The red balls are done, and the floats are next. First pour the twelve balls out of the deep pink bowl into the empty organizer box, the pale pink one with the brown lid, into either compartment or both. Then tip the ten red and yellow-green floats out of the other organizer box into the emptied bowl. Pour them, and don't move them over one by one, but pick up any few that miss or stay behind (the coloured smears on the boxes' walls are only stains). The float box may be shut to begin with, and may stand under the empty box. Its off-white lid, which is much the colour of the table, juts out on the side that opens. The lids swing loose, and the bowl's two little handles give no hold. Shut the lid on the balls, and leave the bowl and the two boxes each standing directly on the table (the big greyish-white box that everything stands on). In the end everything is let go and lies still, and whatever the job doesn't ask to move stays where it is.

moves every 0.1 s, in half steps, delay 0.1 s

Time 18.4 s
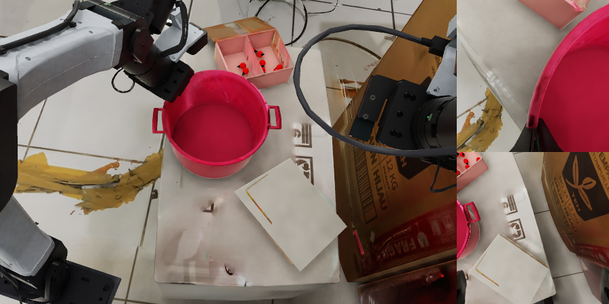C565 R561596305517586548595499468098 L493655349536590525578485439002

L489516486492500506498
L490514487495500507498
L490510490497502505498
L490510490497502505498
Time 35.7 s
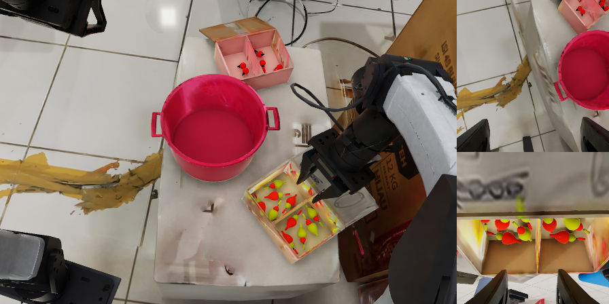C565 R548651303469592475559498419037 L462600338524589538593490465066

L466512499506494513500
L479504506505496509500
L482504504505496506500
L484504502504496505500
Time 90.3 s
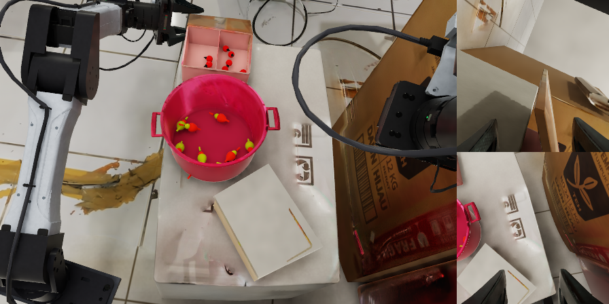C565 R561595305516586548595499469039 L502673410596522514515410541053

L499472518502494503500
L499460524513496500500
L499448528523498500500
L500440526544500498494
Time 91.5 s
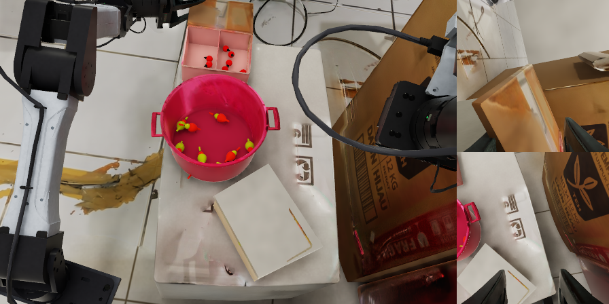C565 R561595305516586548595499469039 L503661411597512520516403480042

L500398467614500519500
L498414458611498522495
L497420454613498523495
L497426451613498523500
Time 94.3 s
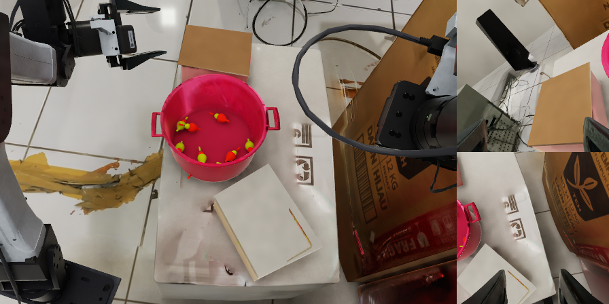C565 R561595305516586548595499469039 L484638369595509530518564425069

L487482503503494500500
L491482502
L494488502
hold
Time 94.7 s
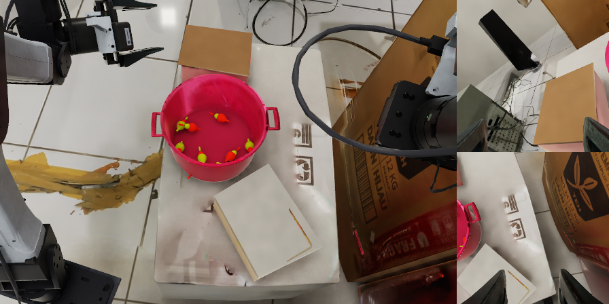C565 R561595305516586548595499469039 L483636370595509531518565426069

L498506501
L498506501
L498506501
L498506501
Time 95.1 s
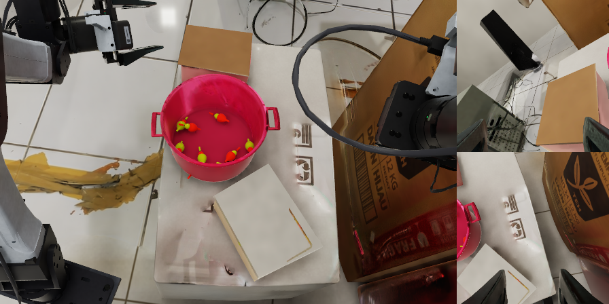C565 R561595305516586548595499469039 L483635370594509532519565427069

L500506500
L499504498
L500504497
hold
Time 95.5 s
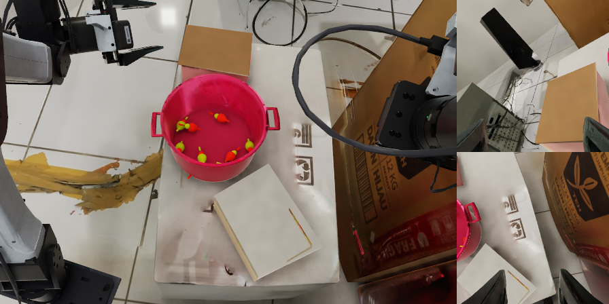C565 R561595305516586548595499469039 L483636370594509533519564426069

hold
hold
hold
hold
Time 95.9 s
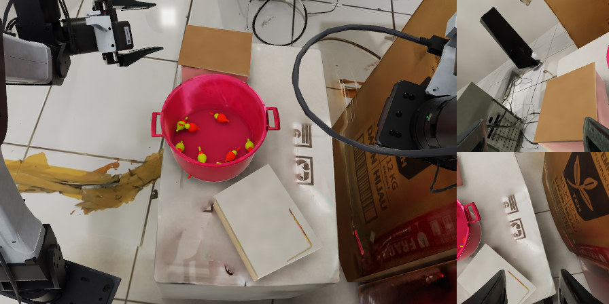C565 R561595305516586548595499469039 L483636370594509533519564426069

hold
hold
hold
hold
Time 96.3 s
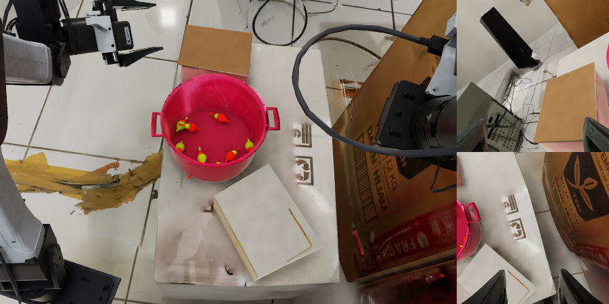C565 R561595305516586548595499469039 L483636370594509533519564426069

hold
hold
hold
hold
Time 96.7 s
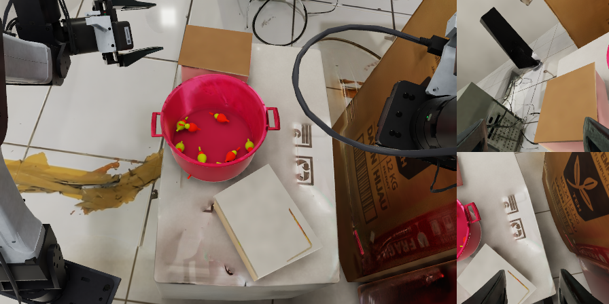C565 R561595305516586548595499469039 L483636370594509533519564426069

done
